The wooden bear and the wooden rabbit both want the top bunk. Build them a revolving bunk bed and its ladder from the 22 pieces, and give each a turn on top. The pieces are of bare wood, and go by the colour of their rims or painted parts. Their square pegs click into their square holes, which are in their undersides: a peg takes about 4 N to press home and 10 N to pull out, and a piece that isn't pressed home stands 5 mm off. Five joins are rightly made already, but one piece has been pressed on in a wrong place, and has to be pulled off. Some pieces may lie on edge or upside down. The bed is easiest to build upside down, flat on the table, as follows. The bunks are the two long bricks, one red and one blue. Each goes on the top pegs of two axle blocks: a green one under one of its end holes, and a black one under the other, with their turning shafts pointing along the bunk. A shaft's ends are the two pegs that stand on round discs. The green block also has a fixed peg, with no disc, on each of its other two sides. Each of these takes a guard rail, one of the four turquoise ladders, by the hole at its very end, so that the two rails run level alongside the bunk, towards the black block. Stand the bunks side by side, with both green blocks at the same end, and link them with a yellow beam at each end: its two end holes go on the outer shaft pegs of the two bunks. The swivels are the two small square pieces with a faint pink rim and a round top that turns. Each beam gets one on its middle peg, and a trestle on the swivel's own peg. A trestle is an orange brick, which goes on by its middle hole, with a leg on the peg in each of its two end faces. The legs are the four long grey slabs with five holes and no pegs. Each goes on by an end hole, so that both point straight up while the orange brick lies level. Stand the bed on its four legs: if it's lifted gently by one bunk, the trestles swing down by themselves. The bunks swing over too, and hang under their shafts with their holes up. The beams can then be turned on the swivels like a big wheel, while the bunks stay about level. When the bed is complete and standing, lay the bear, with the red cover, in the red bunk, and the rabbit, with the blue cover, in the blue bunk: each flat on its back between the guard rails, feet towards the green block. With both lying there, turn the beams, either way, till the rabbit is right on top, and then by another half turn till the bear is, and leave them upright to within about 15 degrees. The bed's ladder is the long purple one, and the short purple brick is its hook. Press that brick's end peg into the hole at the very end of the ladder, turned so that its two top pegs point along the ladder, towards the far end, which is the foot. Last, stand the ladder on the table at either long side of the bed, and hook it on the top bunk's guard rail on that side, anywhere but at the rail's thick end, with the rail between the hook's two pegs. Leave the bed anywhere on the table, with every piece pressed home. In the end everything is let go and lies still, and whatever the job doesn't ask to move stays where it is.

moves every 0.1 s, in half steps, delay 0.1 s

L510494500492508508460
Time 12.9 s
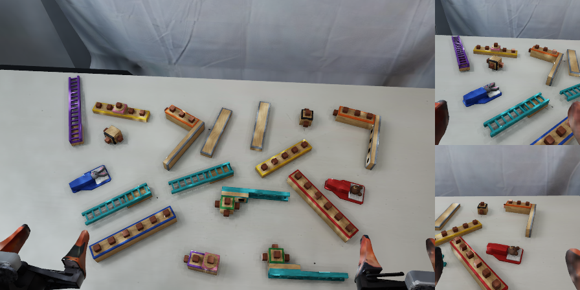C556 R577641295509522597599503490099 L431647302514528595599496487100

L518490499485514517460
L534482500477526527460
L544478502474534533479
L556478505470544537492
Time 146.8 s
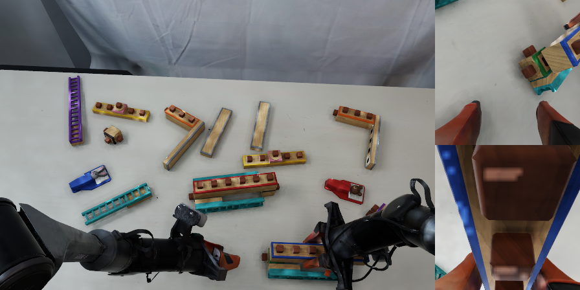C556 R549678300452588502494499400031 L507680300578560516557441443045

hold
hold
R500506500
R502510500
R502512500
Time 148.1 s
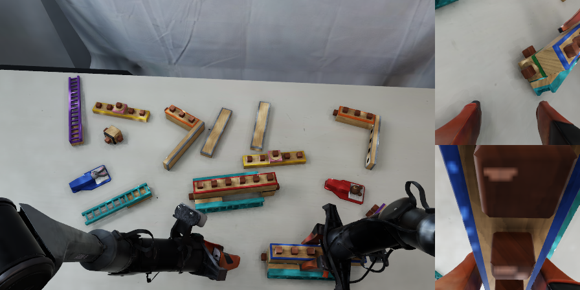C556 R549681300452587503495500400031 L507680300578560516557441443045

R510512500
R504504498498500498490
R498494496496500500490
R498492496
R500490500
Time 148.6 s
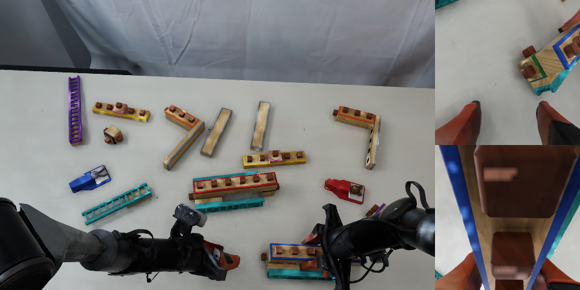C556 R549681300452587503494500400031 L507680300578560516557441443045

R500490500
R500492500
R500492502
R500492502
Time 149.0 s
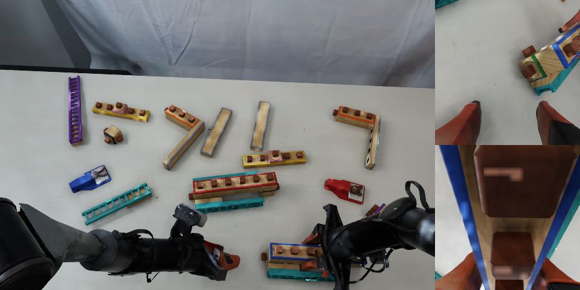C556 R549681300452588502493499400031 L507680300578560516557441443045

R500492502
R498492502
R498492502
R498494502
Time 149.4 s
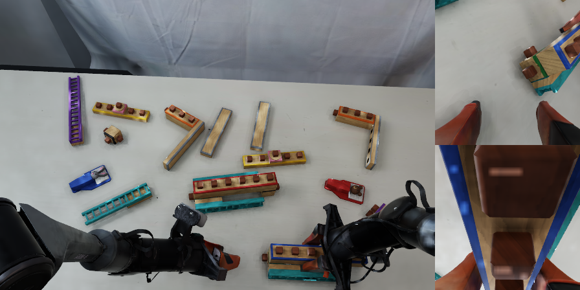C556 R549680300452588502494499400031 L507680300578560516557441443045

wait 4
R500504500
R500506498
R500506498
R500506498
R500506498500502498515
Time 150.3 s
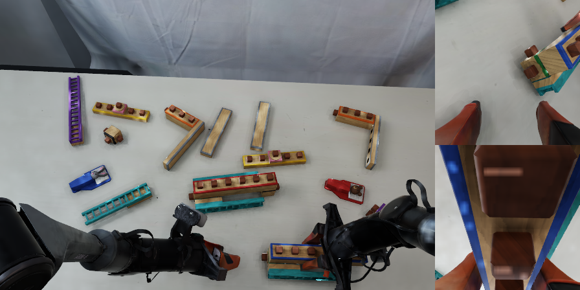C556 R549680300452588502495499400031 L507680300578560516557441443045

R500506498498502498515
R500506498498502498512
R502506498
R502506498
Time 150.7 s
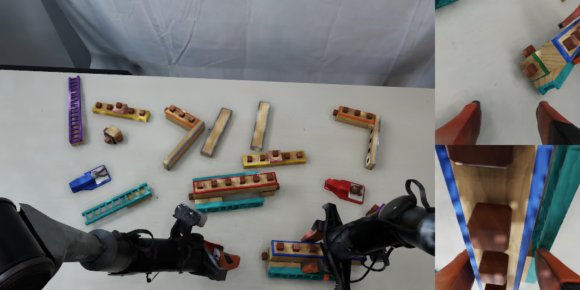C556 R548680300452588502495499400045 L507680300578560516557441443045

R502504498
R502504498
R504494498 L506478502496500500512
R508486498 L510456504494502500512
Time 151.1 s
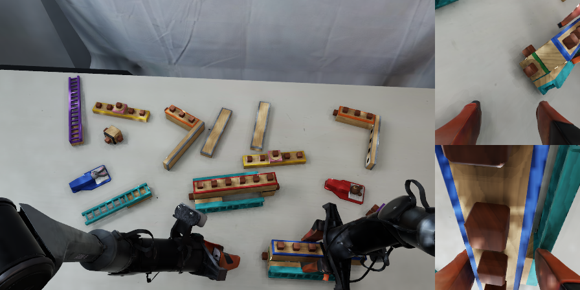C556 R549680300453588502494499400045 L508680300578560516557441443048

R514474499500498502500 L506438548498488506506
R516462499 L500432594505474514500
R522448503 L486440633511460518500
R526442503 L475448651515452517500
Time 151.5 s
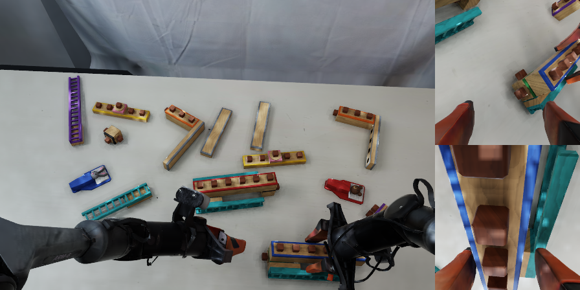C556 R550677300452588502493498400045 L509670308575562521562443447056

R528440501 L461456656515448517500
R528442499 L453458656515444515500
R524444497 L441460655515442515500
R520448497 L433466651513440515500
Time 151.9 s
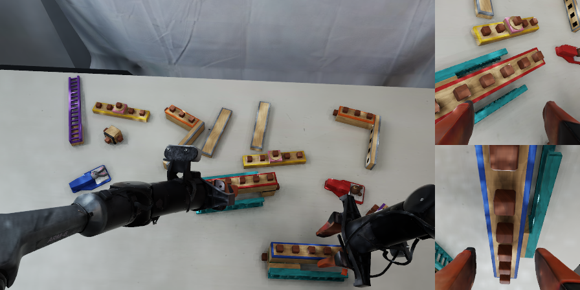C556 R555668300452587502494499400045 L503661336558565550581454464056

R512452497 L419474646509436516500
R506456498 L410478640507434516500
R502466498 L396482633503432514500
R502472498 L386486625501430516500
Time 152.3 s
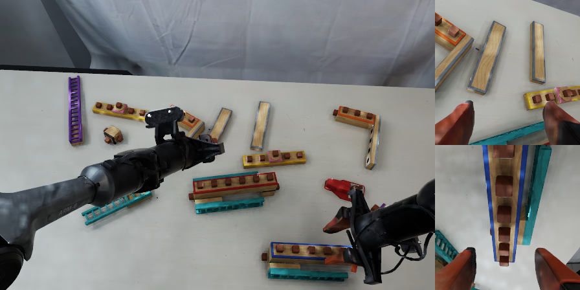C556 R556662300451587502494498400045 L490656359532565569592462493056

R502480500 L371496610495428518500
R502486500 L362506599489426519500
R504488500 L355520575479426517500
R504488500 L354530557475426517500
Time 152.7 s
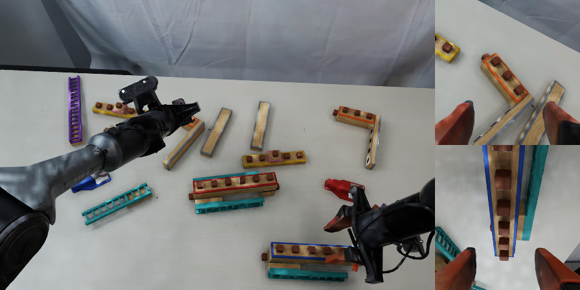C556 R555661300451587502493498400045 L469656377498569572591471531056

R502488500 L359542531467426514500
R502488500 L367550514463428512500
R502492500 L384558493460436508500
R502496500 L399564481458442504500
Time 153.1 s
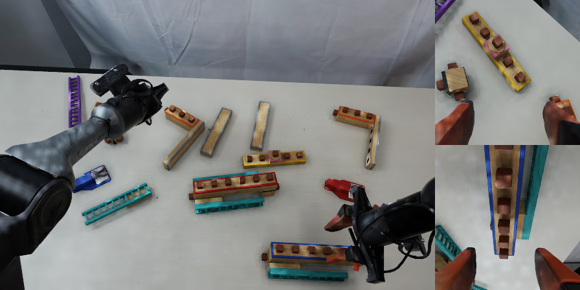C556 R556660300452588502494499400045 L448663382468580551572485568056

L429566477466456502500
L451566478474468501500
L471558485484482501500
L486550493492490502500
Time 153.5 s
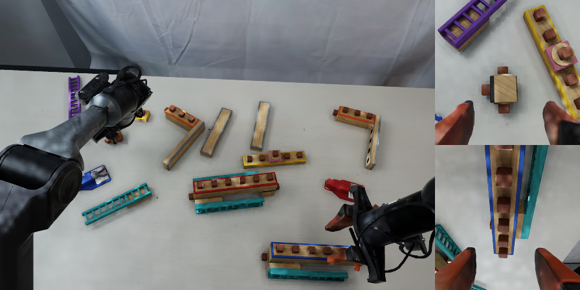C556 R556660300452588502495499400045 L438673379460586532559497581056

L490538498498494500500
L488530503
L490520504
L492512502
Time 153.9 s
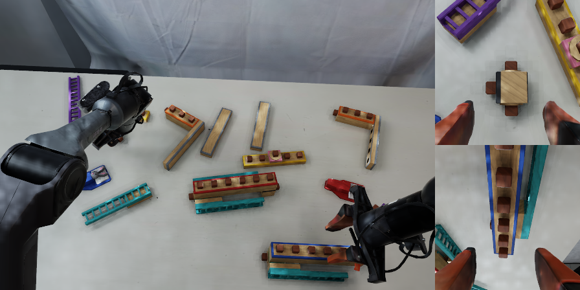C556 R556660300452588502495499400045 L437678379460587529557499582056

L492508500
L494504500
L494504500
L494504500
L494504500
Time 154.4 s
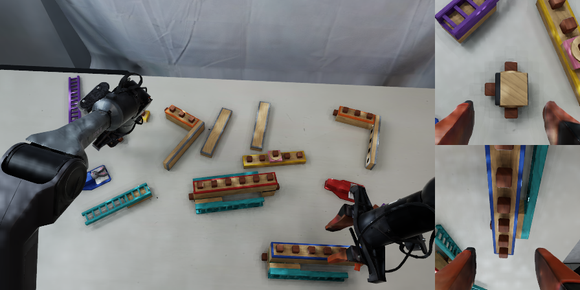C556 R556660300452588502495499400045 L437679379460587529556499583056

L496502500
hold
hold
hold
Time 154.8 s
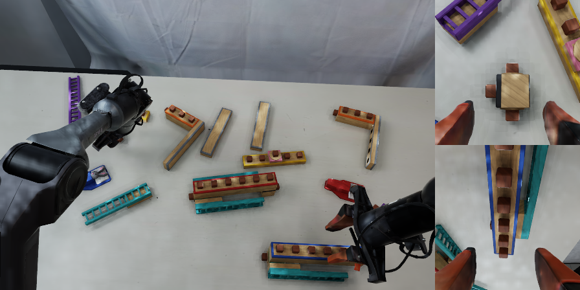C556 R556660300452588502495499400045 L436680379459587529556499583056

hold
L490514504500498502500
L484526509
L480530511
L486520509
L490514510
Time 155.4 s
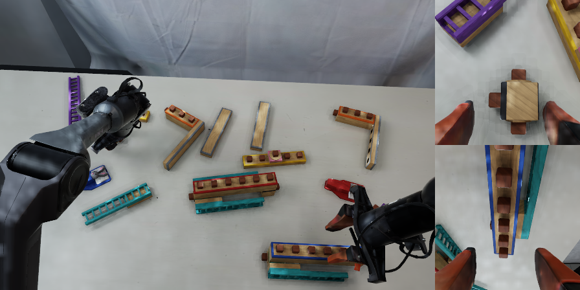C556 R556660300452588502495499400045 L433684379457586527555500584056

L494514508
L494516506
L494516506
L494514506
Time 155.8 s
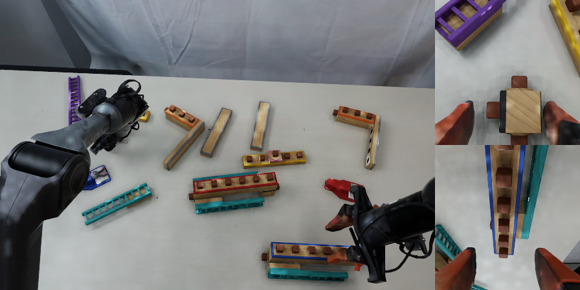C556 R556660300452588502495499400045 L432686380457586528555500584056

L494514506
L496512506
L500508504
L502502504
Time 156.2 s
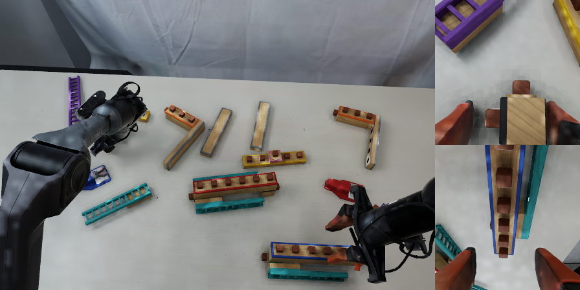C556 R556660300452588502495499400045 L431689381457586527555501584056

L502496504
L502496504
L502496504500500500460
L502496504500500500460
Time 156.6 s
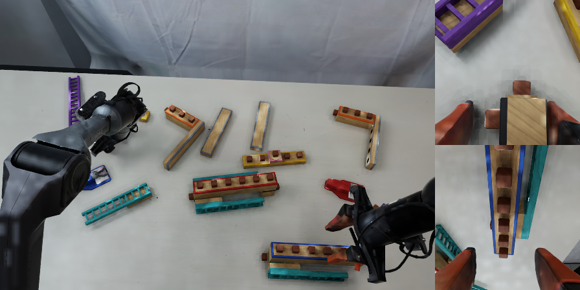C556 R556660300452588502495499400045 L431689381457586528555500584049

L502496502500500500460
L502500500500500500460
L500500498500500500460
hold
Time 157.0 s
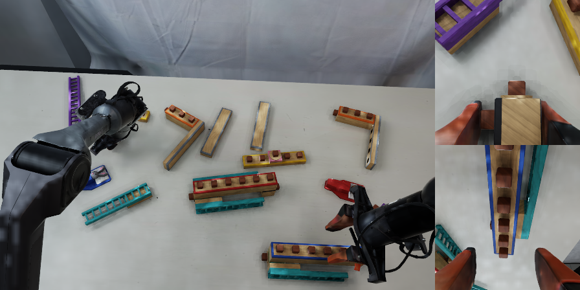C556 R556660300452588502495499400045 L431689382458586528555500584042

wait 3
R495492516502506504512 L500480500
R490486533506512508512 L500460500
R483474557513522515506 L519454517502522502490
R477468575515528521500 L538452534502540504490
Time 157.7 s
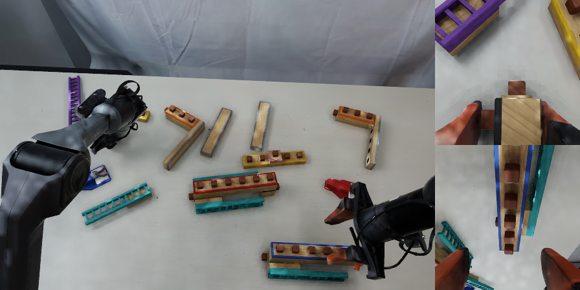C556 R555658302450587505492501400056 L431687382458586529556500583042

R480464589517534525500 L556458549506560508490
R484462595517536527500 L577462558508572510490
R490458597517538527500 L589462560513578513490
R494456596517538527500 L591462558513580515490
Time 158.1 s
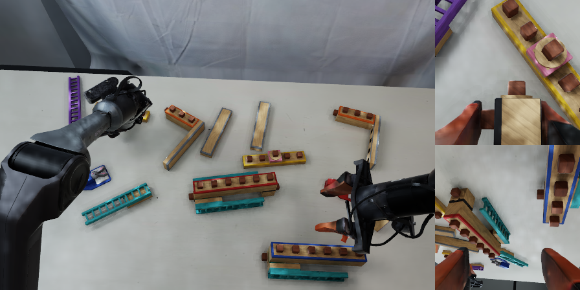C556 R552652315442578522475509404056 L439682388465584541578502562042

R500454596517538527500 L593458556515580517490
R504454596515538527500 L593456552517580519490
R510452594515538527500 L596452546519578521490
R516452591513538527500 L602450541521578523490
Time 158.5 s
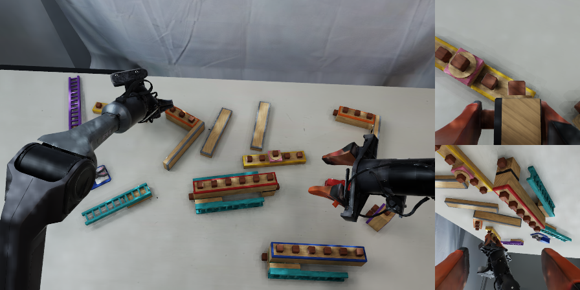C556 R551644330437566541456513411056 L452679396480579558597507523042

R518458581513534525500 L606450533523576525490
R519462573511532524500 L607448529525576525490
R519470561509528520500 L609446523527576527490
R520474553507524518500 L609444517529574527490
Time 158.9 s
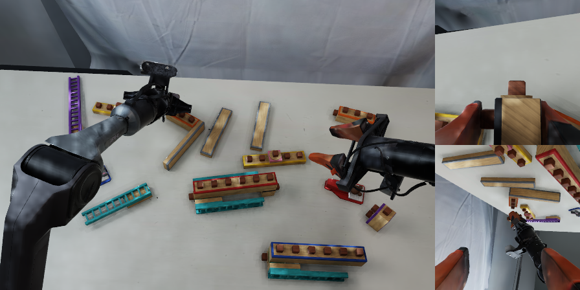C556 R554636342438553558438512422056 L469673402500570572595522478042

R518480545505520514500 L613444509533572526490
R518484539505518512500 L614442503533572526490
R516490533502516510500 L614442495535570526490
R513494531502514510500 L614442489537570528490
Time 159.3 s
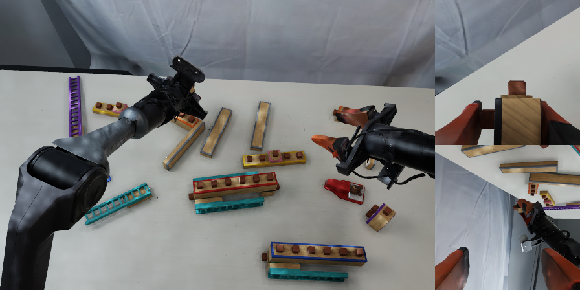C556 R556633348440547564431511428056 L485667403521560578574543448042

R507500526500510508500 L613440481539566524490
R501506522500506504500 L613440475541566526490
R499508518 L613440467545566526490
R499508514 L612442461545566526490
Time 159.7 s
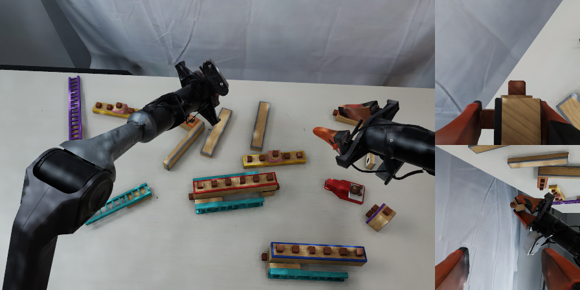C556 R556632350441546567429509430056 L500661401539550578548561437042

R498506510 L610440453549564524490
R500504508 L608440447549562522490
R500504508 L605438441553560522490
R500504508 L603438435553558518490
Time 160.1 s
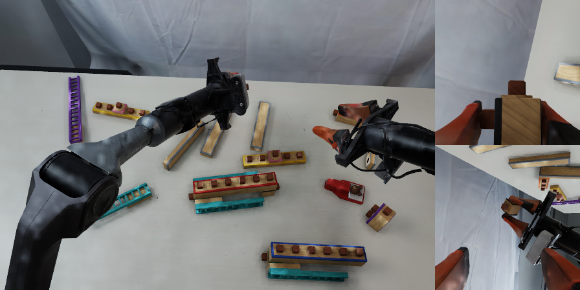C556 R556633351441546567428509431056 L518654394561538570511583445042

R500504506 L599436427557558515490
R500502504 L596436421559558513490
L592436416561556511490
L588438410561554511490
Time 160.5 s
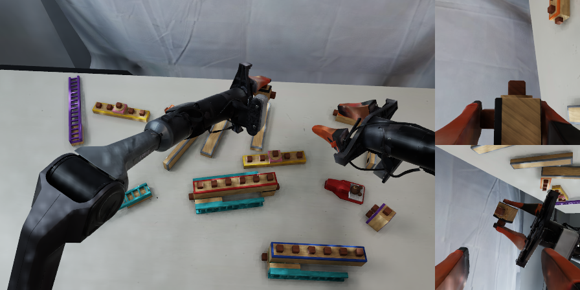C556 R556633352442545567428509431056 L532648385577527558490595469042

L580440408560552507490
L574440406560550503490
L558444417554542499490
L549450426546534498490
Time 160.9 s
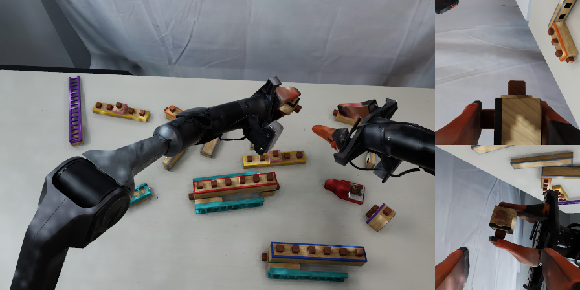C556 R556633352442545567428509431056 L544642371590517541480598504042

L537456440536528496490
L530462447530522497490
L518468465520516495490
L511472479512508495490
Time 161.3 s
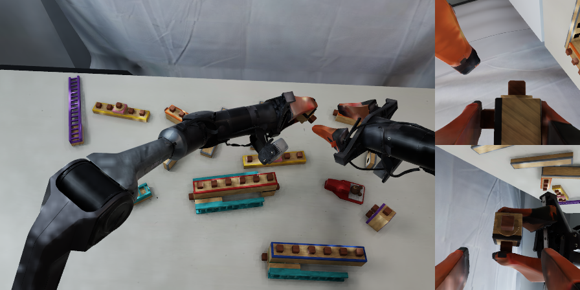C556 R556633352442545567428509431056 L550638362595511528481594527042

L507476488506504496490
L506478492
L506480492
L506480492
